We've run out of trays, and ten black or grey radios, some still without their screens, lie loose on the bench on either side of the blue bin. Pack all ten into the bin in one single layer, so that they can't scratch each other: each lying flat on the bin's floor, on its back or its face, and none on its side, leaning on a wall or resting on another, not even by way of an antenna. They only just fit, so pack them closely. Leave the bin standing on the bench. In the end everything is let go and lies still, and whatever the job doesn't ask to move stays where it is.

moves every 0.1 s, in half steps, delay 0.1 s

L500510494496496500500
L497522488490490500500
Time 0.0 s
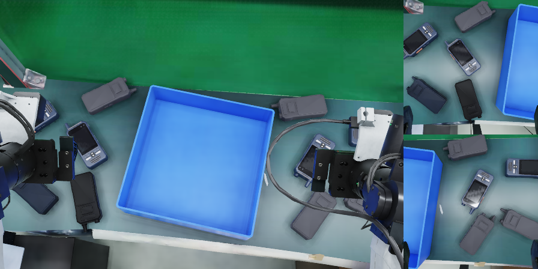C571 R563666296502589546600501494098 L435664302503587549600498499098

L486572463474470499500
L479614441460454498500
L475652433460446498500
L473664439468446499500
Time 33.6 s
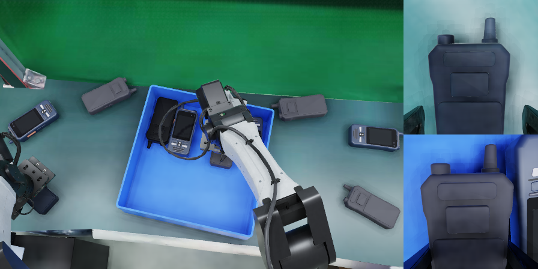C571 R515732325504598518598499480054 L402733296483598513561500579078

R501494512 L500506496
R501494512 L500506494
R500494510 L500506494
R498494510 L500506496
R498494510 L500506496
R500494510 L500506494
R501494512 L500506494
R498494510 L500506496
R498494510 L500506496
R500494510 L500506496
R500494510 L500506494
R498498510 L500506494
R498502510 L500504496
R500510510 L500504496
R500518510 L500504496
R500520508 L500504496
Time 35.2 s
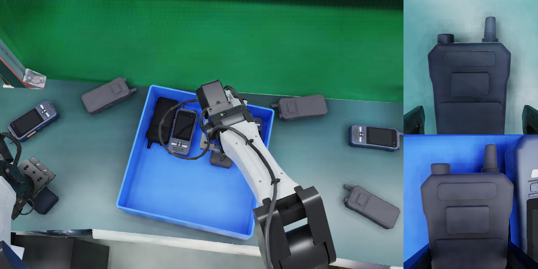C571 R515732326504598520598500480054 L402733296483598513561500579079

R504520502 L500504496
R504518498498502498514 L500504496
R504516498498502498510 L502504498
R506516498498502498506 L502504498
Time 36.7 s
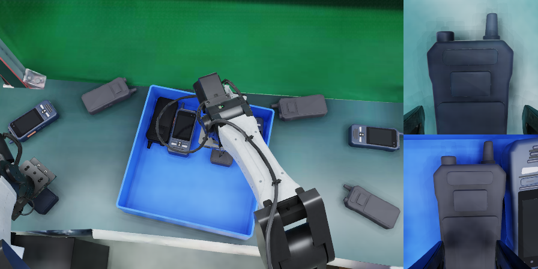C571 R512724327505598519598499480018 L402734296484598512562500579079

R417480522504500502484
R433502517502502500494
R459514512
R486540509
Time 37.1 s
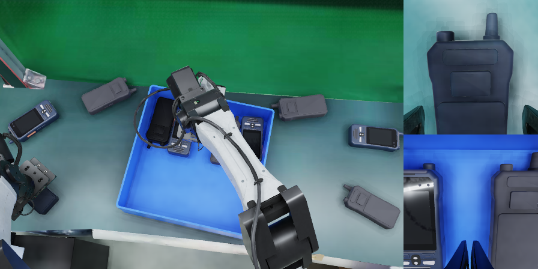C571 R502724328504598519598499481006 L402734296484598512562500579079

R496562508
R500572502
R505576488492502496500
R504552490494500496500
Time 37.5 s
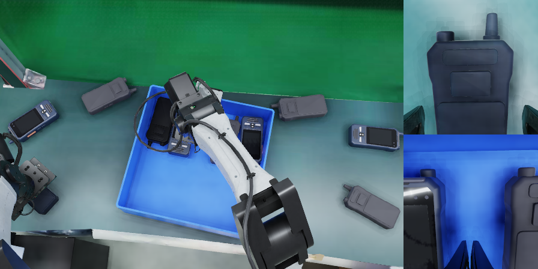C571 R502733330504598521598500479006 L402734296484598512562500579079

R502530494
R502516496498500498517 L500498500500500500460
R502512498498500498517 L500498500500500500460
R502512496498500498540 L500500500500500500480
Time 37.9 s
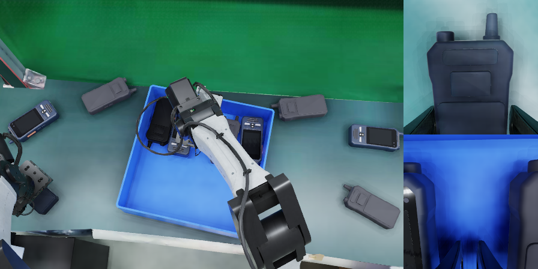C571 R502735329505598520598500479022 L402734296483598512562501579053

R504512496498500498535 L502500502502500498485
R500512496496500500527 L502486502502500498485
R496512496496500504514 L502474502502500500485
R494514496496502504513 L506422504
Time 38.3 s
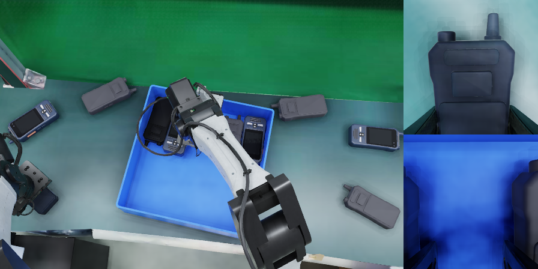C571 R503735329507598521598497480053 L403733294485598510562502579053

R494514496496502504512 L508366508504502500490
R494514496496502504492 L530322535512512505490
R494514496496502504492 L553302564525522511490
R494500496496502504492 L603348571522536509490
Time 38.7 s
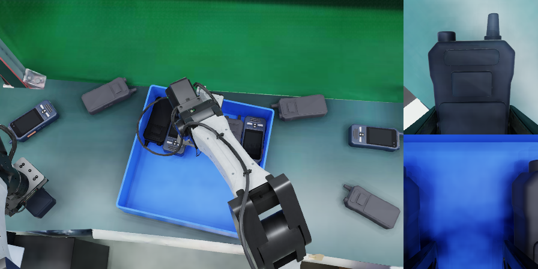C571 R503735330507597521598498479047 L409714295487599507568504573053

R496488494496500504500 L637398566518542505490
R504434498496504504500 L659442561514546501490
R512380503498510504500 L663458559512546499490
R548344534508534508500 L661464559512544499490
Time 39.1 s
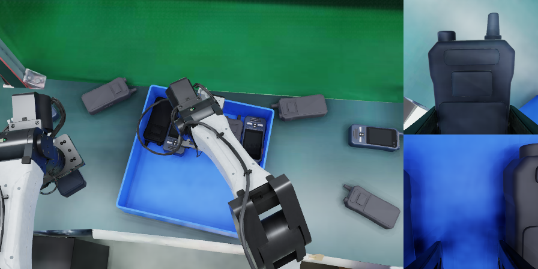C571 R504730326510599514597494478045 L435705305490598515588502548053

R585336554514556509500 L663472559508544500490
R637374564516584507522 L663478559506544500490
R663416571518600505522 L665480558508544498490
R687458563512610501523 L671496562510546494490
